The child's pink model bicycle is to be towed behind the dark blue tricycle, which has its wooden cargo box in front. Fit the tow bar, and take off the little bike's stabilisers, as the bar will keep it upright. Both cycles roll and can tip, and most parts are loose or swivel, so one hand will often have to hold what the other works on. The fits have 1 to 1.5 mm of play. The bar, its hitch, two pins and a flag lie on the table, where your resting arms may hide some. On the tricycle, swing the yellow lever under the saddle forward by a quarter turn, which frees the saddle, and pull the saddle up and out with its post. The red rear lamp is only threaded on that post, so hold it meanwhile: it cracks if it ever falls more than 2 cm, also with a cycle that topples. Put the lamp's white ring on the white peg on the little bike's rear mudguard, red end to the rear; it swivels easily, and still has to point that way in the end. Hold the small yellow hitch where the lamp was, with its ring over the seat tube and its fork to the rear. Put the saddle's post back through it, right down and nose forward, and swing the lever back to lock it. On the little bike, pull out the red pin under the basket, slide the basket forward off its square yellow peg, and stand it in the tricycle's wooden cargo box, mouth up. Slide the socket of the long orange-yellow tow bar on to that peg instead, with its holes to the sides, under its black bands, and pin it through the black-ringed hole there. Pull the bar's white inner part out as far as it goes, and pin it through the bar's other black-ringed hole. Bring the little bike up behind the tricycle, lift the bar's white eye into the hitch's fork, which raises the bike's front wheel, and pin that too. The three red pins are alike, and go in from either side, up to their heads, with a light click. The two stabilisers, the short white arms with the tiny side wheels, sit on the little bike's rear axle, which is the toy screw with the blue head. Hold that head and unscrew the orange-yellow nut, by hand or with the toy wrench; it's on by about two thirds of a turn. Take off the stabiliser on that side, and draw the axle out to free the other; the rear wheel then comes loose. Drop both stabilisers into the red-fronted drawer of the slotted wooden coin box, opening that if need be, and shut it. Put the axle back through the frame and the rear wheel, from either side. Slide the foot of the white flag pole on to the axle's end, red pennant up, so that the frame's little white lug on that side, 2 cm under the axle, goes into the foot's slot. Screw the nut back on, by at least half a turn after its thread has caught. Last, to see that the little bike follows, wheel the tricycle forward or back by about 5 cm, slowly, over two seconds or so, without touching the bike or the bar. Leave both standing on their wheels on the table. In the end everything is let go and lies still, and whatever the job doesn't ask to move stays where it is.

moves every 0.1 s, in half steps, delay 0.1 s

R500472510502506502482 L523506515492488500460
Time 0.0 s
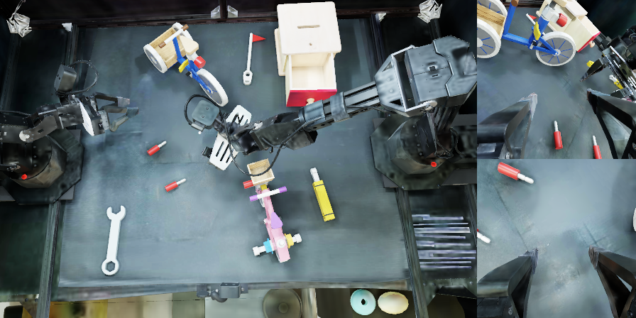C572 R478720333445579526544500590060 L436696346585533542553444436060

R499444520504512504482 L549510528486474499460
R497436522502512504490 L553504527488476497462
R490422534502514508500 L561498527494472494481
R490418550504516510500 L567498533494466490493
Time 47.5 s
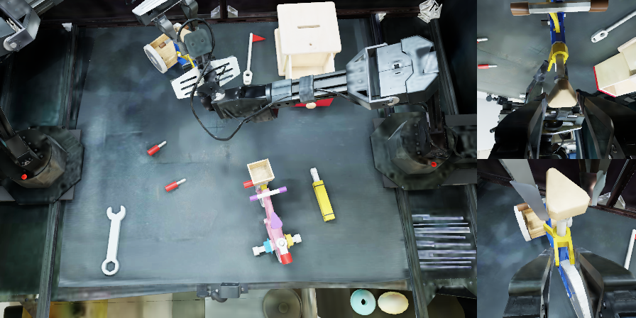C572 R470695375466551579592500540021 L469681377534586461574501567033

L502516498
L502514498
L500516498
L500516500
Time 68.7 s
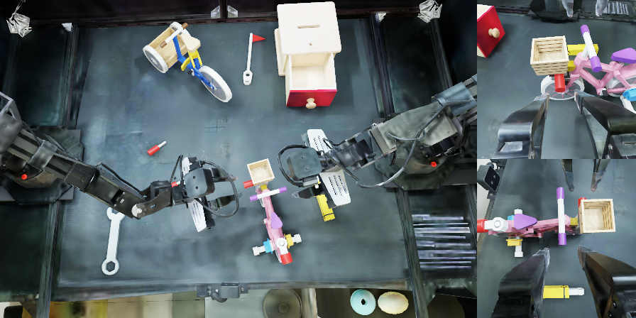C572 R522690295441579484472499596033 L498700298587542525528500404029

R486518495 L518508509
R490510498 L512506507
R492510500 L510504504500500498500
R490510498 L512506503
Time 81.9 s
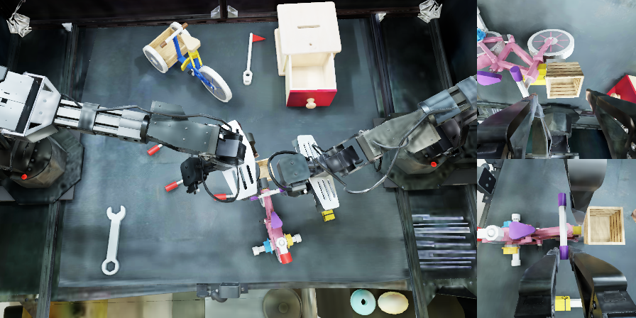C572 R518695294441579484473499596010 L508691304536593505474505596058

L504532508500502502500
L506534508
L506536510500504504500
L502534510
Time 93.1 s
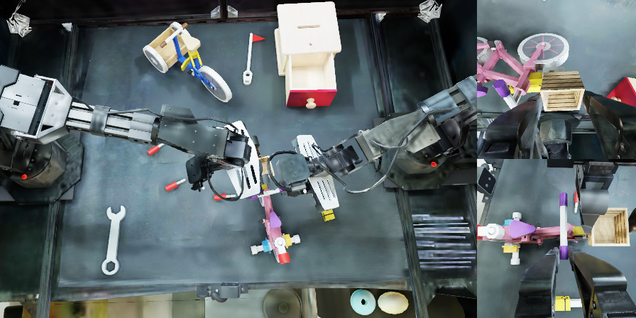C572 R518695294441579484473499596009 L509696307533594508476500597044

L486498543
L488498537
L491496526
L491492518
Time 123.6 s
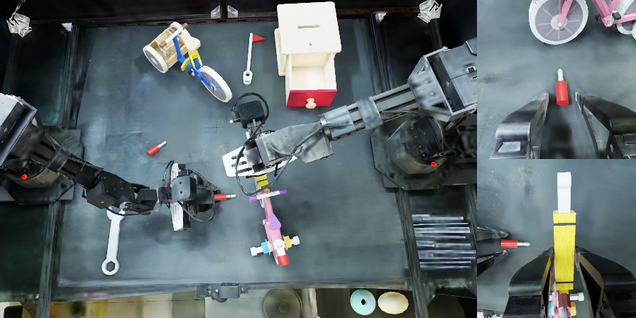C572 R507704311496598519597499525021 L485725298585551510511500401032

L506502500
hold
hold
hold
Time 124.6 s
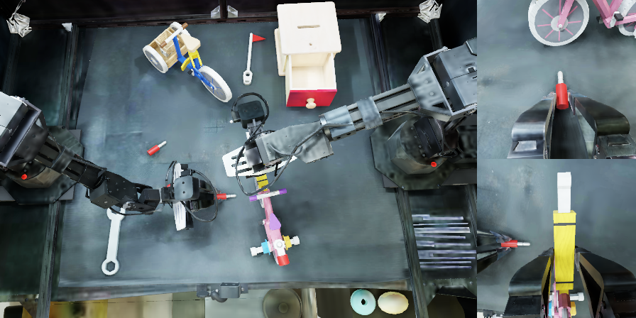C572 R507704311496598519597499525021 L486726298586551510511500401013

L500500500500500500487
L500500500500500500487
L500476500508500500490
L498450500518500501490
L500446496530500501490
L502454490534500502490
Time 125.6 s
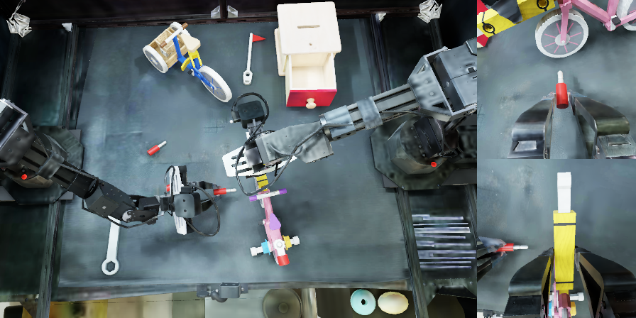C572 R507704311496598519597499525021 L486717299583548527510534407013

L502474492540498502490
L502478490542498504490
L502478490542500504490
L503476488542500504490
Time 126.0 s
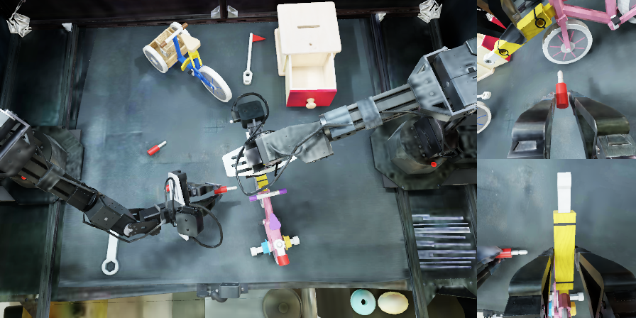C572 R507704311496598519597499525021 L487712299582541539509558419013

L502476490542500504490
L501476488542500502490
L501476488542502502490
L503476488542502502490
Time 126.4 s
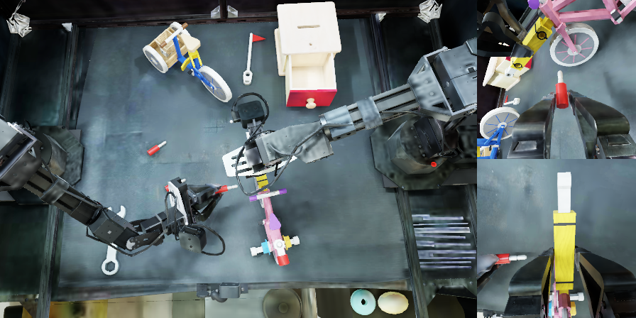C572 R507704311496598519597499525021 L487709298581532549507577437013

L506474490542500504490
L506474490542500504490
L508476492542500502490
L510478490542502502490
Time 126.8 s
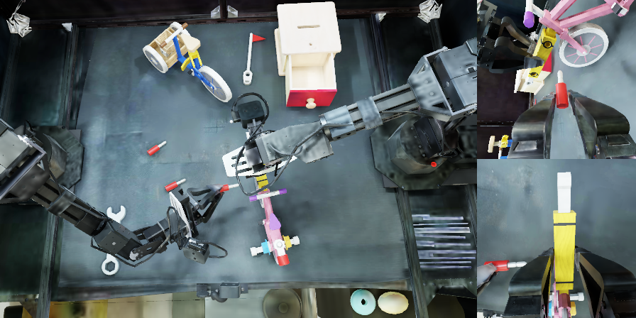C572 R507704311496598519597499525021 L488705298580521556504592460013

L514480493544502502490
L516482493542502502490
L518482495542502502490
L520484497542502502490
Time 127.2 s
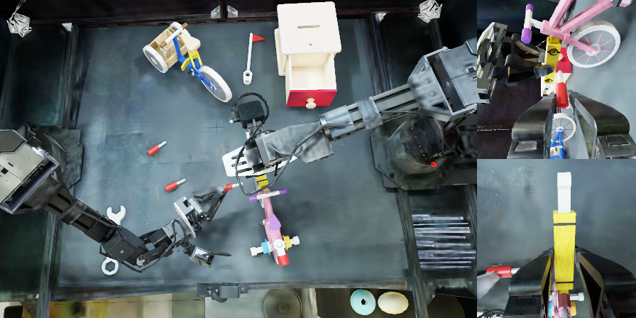C572 R507704311496598519597499525021 L490703298580508559501599486013

L522488499528502499490
L520492503512500499490
L520492503
L520494503
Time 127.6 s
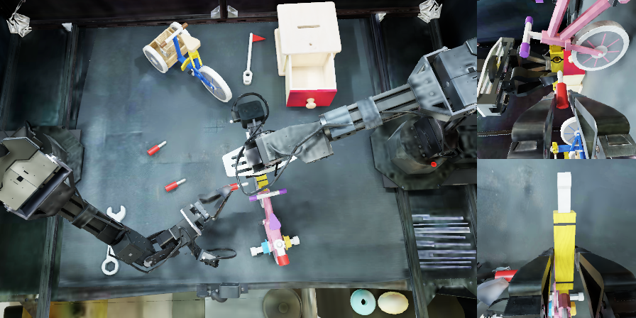C572 R507704311496598519597499525021 L493702298580500559499600502013

L520496501
L516496501
L508496498
L504494498
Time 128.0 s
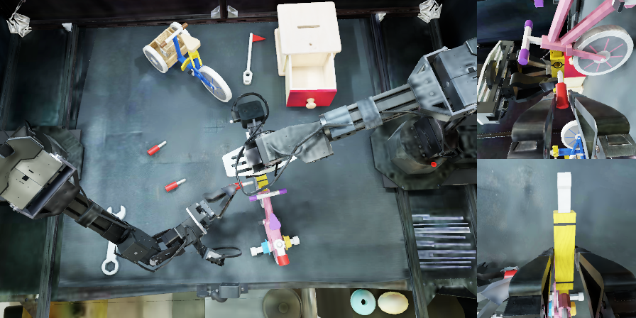C572 R507704311496598519597499525021 L496702299580499560499600502013

L502494498
L502494498
L502494496
L502494498
L502494498
L500496498
L500496500
L500496500
hold
L504496500
L510496496
L510496498
L506498500
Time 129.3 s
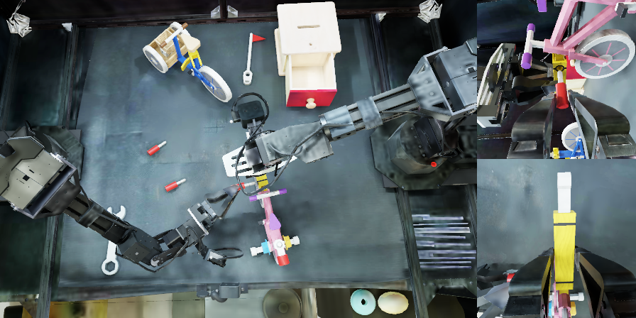C572 R507704311496598519597499525021 L497701298581499559500600502013

hold
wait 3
L506504502502500498490
L512504505
L514506505
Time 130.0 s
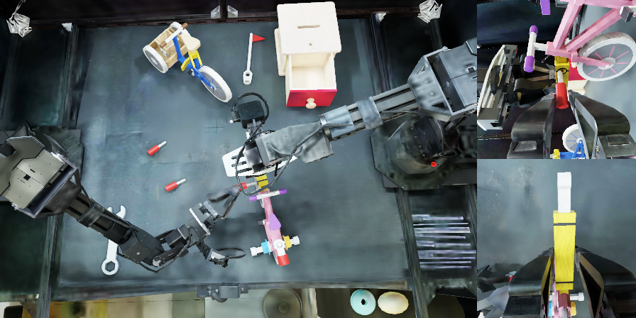C572 R507704311496598519597499525021 L498701298581498559501600502013

L516506507
L518506507
L500500500
R494500502 L500500500
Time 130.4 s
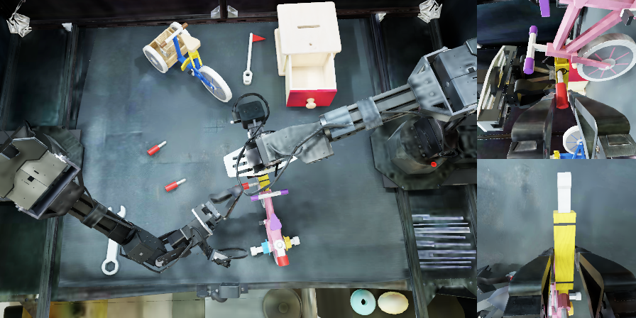C572 R508704311498598519597497526021 L499701298580498559501600502013

R494500500
R496500502
R494500502 L496502498
R494500500 L490502500
R494500502 L486504499
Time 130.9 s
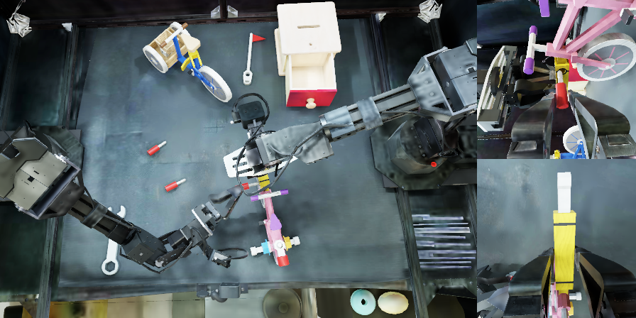C572 R508704311498598519597497526021 L499701298580498559501600502013

R496500502 L480506499
L482506499
L486502499
L488500495
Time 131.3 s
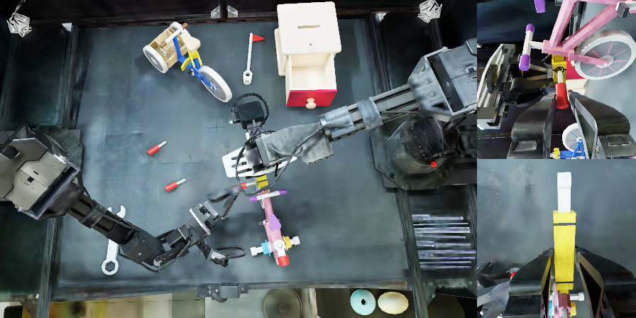C572 R507704310496598519597499525021 L498702298580498560501600503013

L490500496
L490498496
L490500496
L494496498
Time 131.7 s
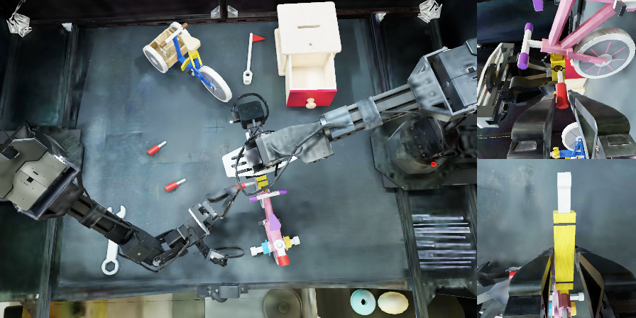C572 R507704311496598519597499525021 L497702298580498560500600503013

L496496498
L498496498
hold
hold
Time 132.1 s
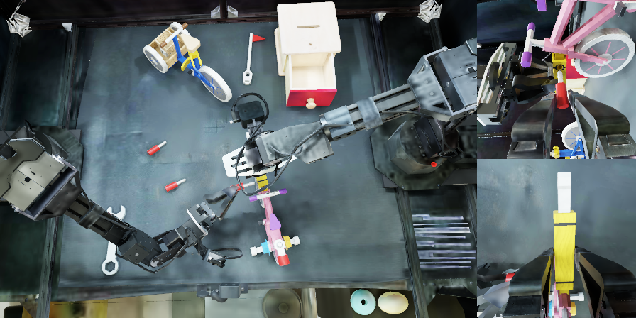C572 R507704311496598519597499525021 L496701298581498559501600502013

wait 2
L506500500
L512500505
L510500502
L510500502
L510500502
L508500504
L508498504
L508500504
L506500504
L504504500
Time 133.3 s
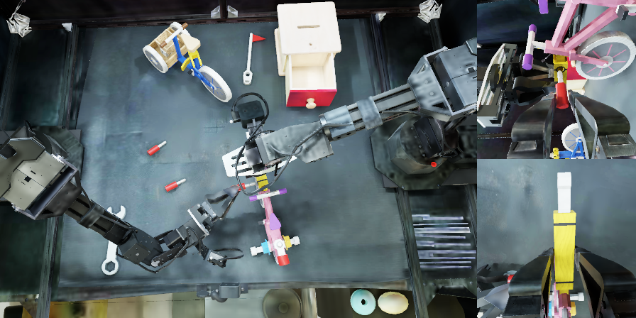C572 R507704311496598519597499525021 L497701298581498559501600502013

hold
hold
L500506502
L500504502
L500504500
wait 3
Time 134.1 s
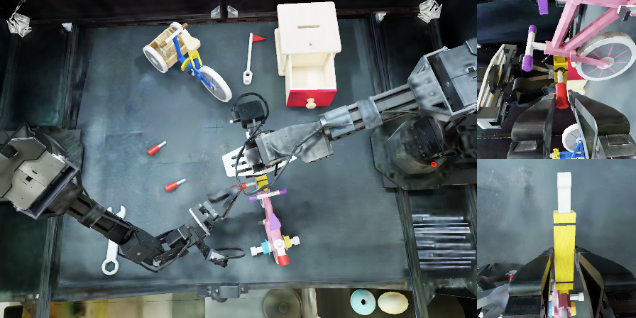C572 R507704311496598519597499525021 L498701298581498559501600502013

hold
L504502502
L510500506
L510500504
L512498503
L514498501
L514500503
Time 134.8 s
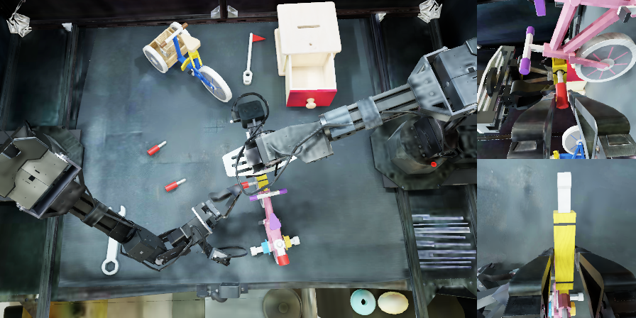C572 R507704311496598519597499525021 L499702299581498559501600502013

L516498505
L516498503
L514498503
L516496503
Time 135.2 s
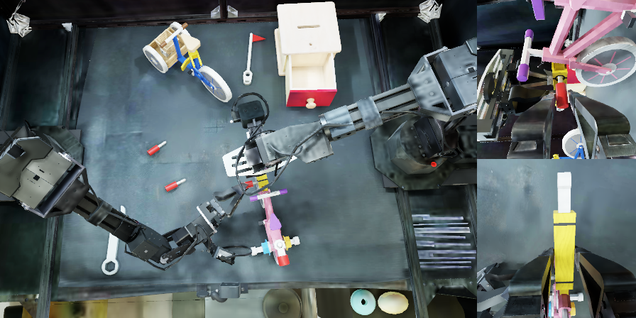C572 R507704311497598519597499525021 L502702299581498559501600502013

L518498505
L516498505
L516498503
L516498503
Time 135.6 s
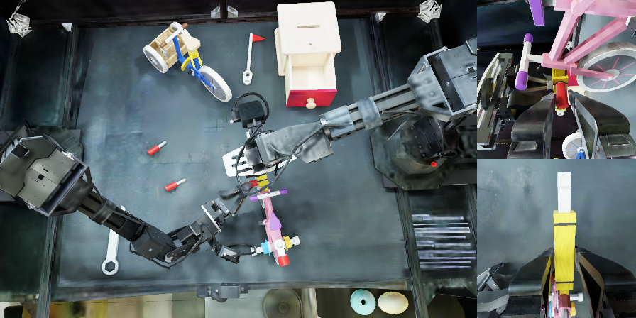C572 R507704311497598519597498525021 L504702300581498559501600502013

L514498503
R496500498 L512496505
R496500500 L500500500
R494500500
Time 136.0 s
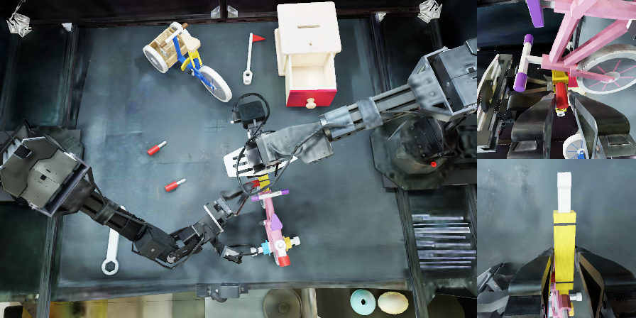C572 R508704311498598519597497525021 L505702300581498559501600503013

R494500500
R494500500
R494500502 L500502500500500500517
R494500500 L500500500500500500517
R496500500 L502500500500500500514
hold
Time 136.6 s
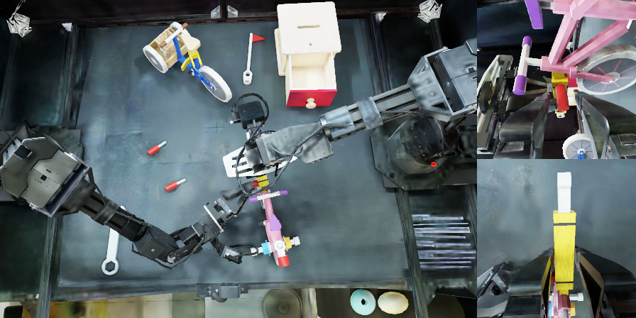C572 R507704311496598519597499526021 L505702300581498559501600503028

hold
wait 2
L486498489
L473500479
L451502484500502500506
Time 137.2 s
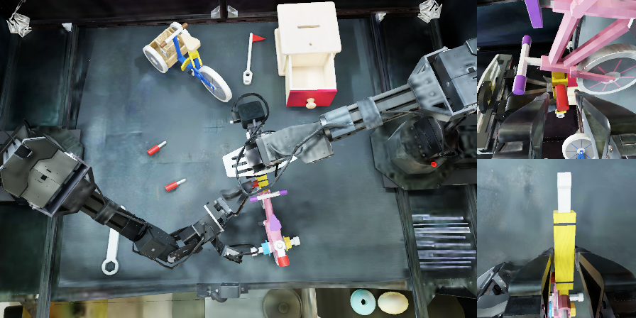C572 R507704311496598519597499525021 L505702300580498560501600503029

L433500487500506500506
L447492526498508498500
L465486560498508498500
L482488575498506498500
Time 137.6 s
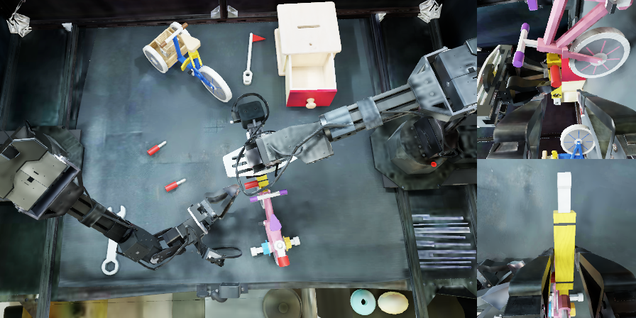C572 R507704311496598519597499525021 L496703299583498556500600503034

L490488586500506498500
L494490582500506498500
L497490574500506498500
L496492550
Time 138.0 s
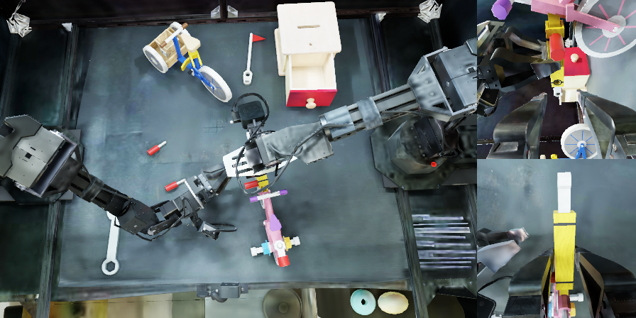C572 R507704311496598519597499525021 L496702313584498553501600503035

L502494538498504500500
L509492530498506498500
L511492531
L506494532
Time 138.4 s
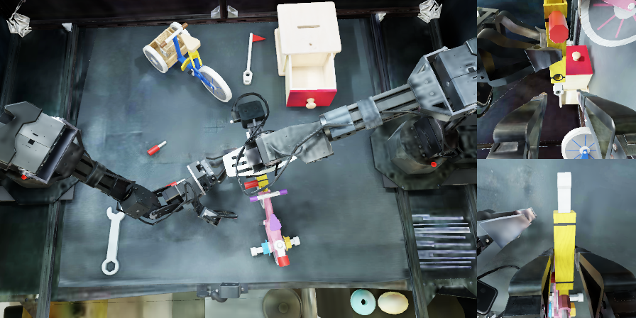C572 R507704311496598519597499525021 L498702319586497551502600502035

L505496524
L505494520498502500500
L503494518
L503492518
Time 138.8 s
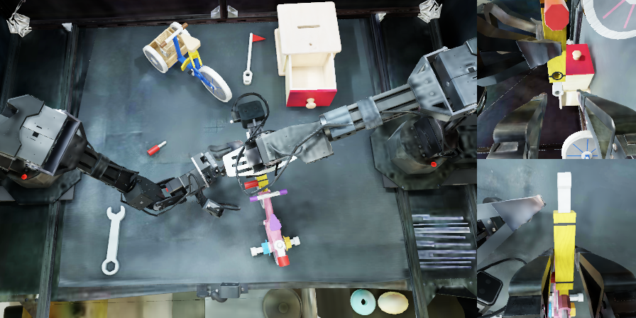C572 R507704311496598519597499525021 L499702323587498550501600503035

L503492518498502498500
L501492514
L500492508
L498494504
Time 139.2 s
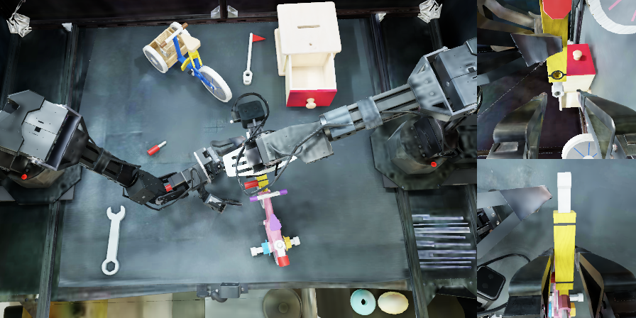C572 R507704311496598519597499525021 L501702326587498549501600502035

L496494502
L496494504
L496494504
L496494504
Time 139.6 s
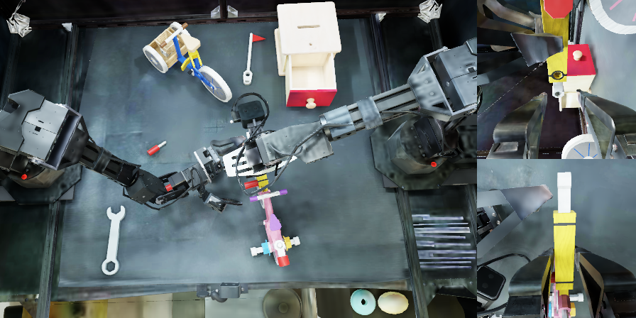C572 R507704311496598519597499525021 L501702326587498549502600502035

L494498502
L496500502
hold
hold
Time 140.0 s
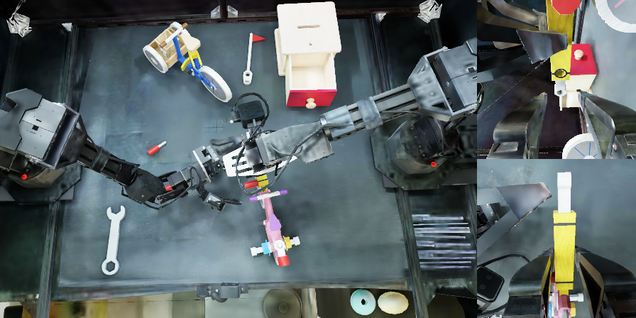C572 R507704311496598519597499525021 L500701326587498549502600502035

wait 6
L508498504
L514498511
L520496511
L518496505
L518494505
L518498503
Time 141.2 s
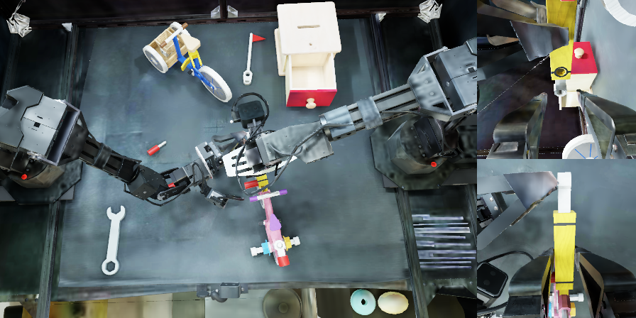C572 R507704311496598519597499525021 L502701328587498550502600501035

L520500505
L522500507
L516502505
L512506499
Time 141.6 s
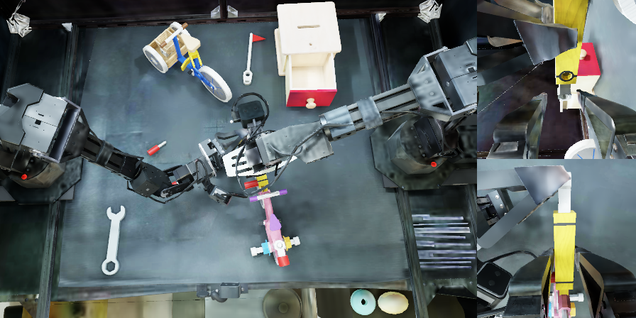C572 R507704311496598519597499525021 L504700330587497550503600500035

L508506496
L508506494
L506508496
L506508496
L506506496
L504504498
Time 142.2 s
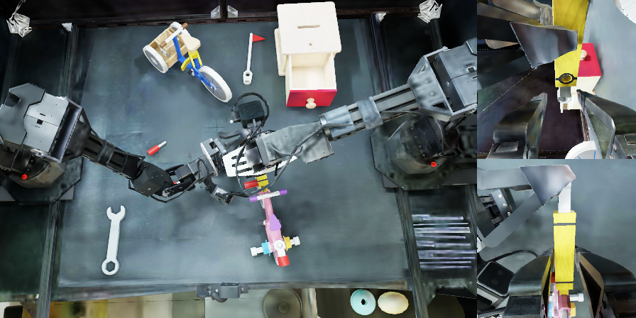C572 R507704311496598519597499525021 L504700330587497549502600501035

hold
hold
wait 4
L500502500502500500465
L500500500502500500465
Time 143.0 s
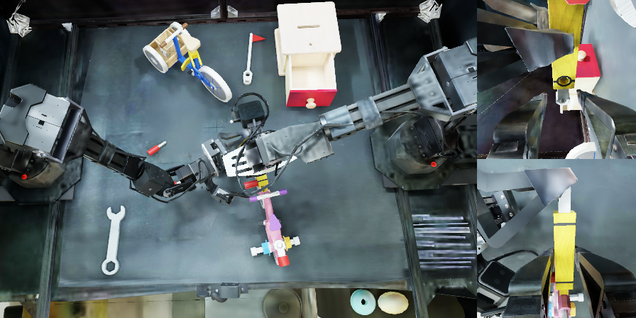C572 R507704311496598519597499525021 L505701330587498549502600501028

L500500498502500500478
L500498500500500500485
L500500498500500500485
L500498500500500500485
L498498506
L497498512
L495498516
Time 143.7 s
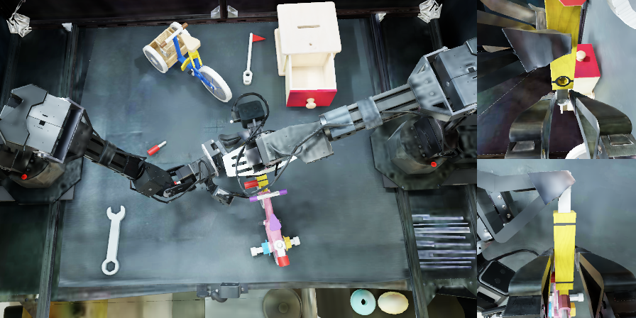C572 R507704311496598519597499525021 L505701329587498549502600502016

L495498520
L491498524
L489500527
L489500531
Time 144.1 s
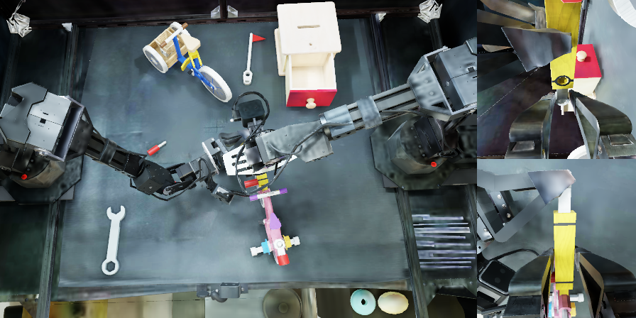C572 R507704311497598519597498524021 L505701331588497548502600502016

L489498531
L489498529
L489500529
L486500533
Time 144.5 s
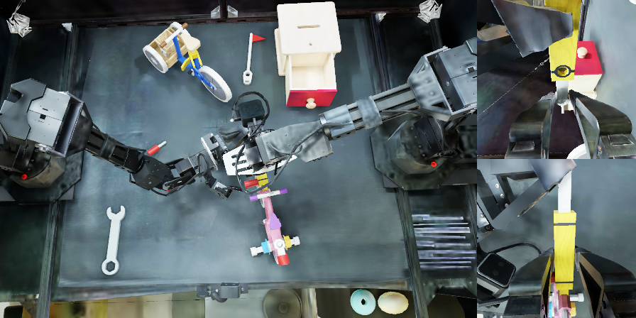C572 R507704311497598519597498524021 L505701333588497548502600503016

L489500531
L489500531
L487500531
L486498533
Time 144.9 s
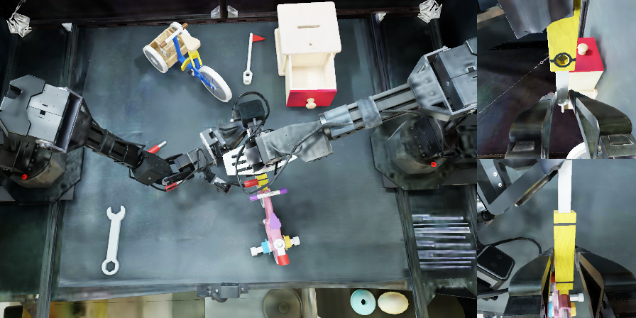C572 R507704311497598519597498524021 L504701336588497548502600503016

L489500531
L489500531
L489500531
L486498533
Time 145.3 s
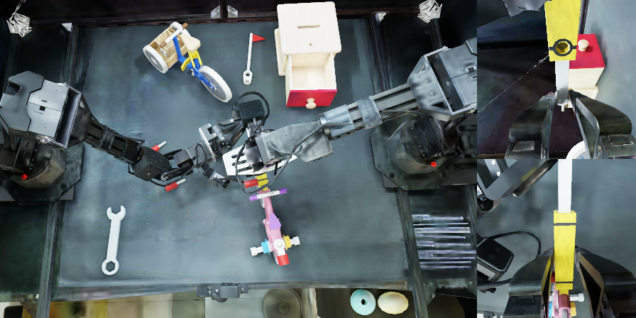C572 R507704311497598519597499524021 L503701339588497548502600503016

L486498533
L487500527
L491498520
L491498518
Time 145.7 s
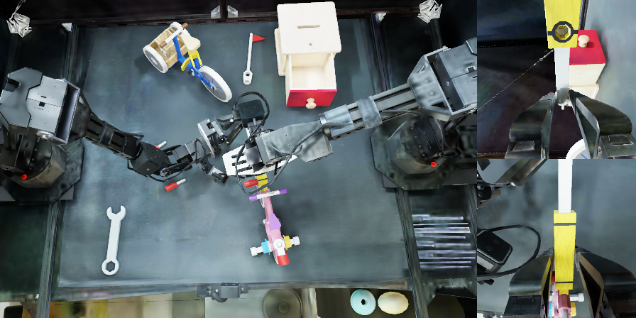C572 R507704311497598519597499524021 L503701341588497548502600503016

L491500516
L491500516
L491498516
L491500516
L493500514
L495500514
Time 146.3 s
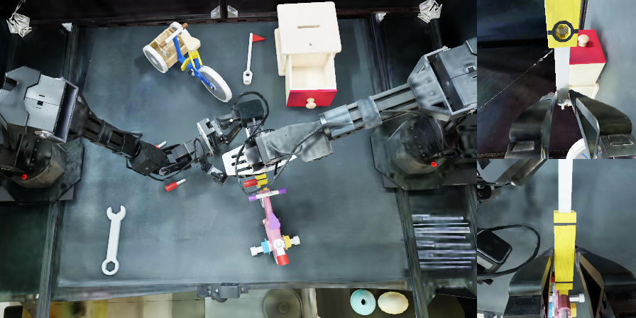C572 R507704312496598519597499525021 L502701341588498547501600503016

L495500512
L496500510
L498500510
L498498510
R500500502 L500500504500498500490
R500500506 L502500496500500500490
R500498504 L502502496500500500521
R500500504 L502500496500500500521
R498498504 L502500494502502500517
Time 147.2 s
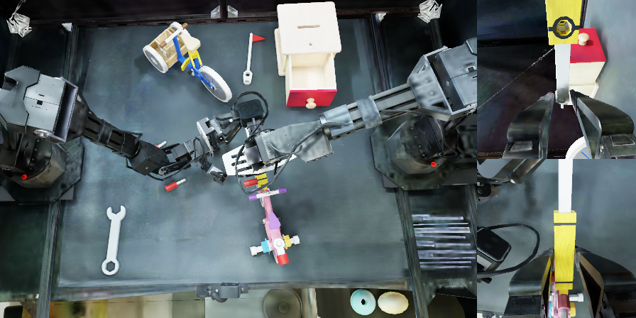C572 R507704311496598519597499526021 L502701343587498549501600502026

R497500512 L507500476502506500500
R495500512 L510500466502508500500
R497498514 L510500462502510500500
R497498514 L510500466502508500500
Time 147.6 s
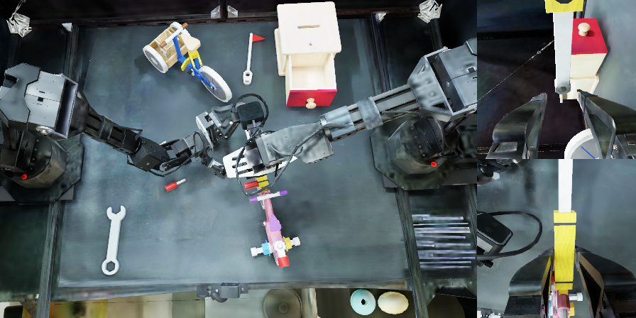C572 R507704310496598518596499527021 L501701345586498551501600502035

R495500512 L493500470502506500500
R498500510 L475502475
R498500508 L455504472492498500500
L445502469482496495500
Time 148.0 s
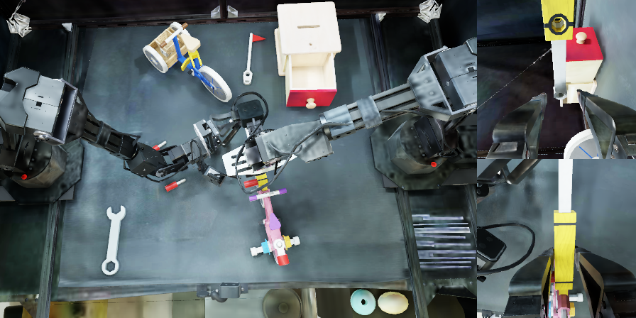C572 R507704311496598519597499526021 L499701340588498548501600502035

L438500461470494493500
L434504463462490490500
L432506461458488490500
L430510459456488492500
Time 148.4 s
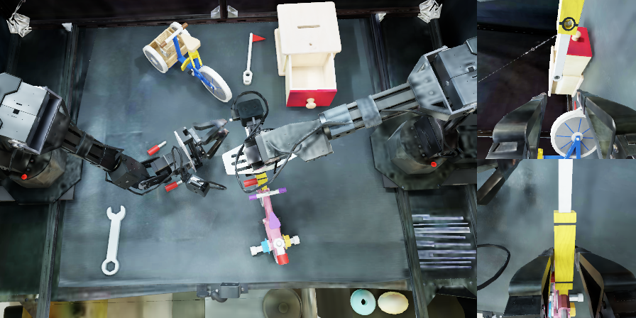C572 R507704312496598519597499525021 L489702334585503552507598483035

L430514459456488492500
L432518459456488492500
L432518459456488492500
L432518457456488492500
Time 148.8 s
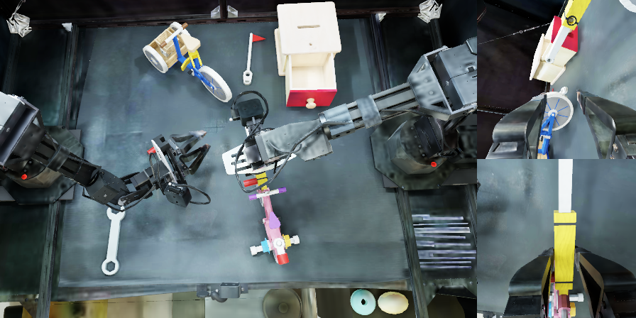C572 R507704312496598519597499525021 L478703326582512556516590458035

L434520455456488494500
L434520455456488494500
L434520455456488494500
L434520453458488494500
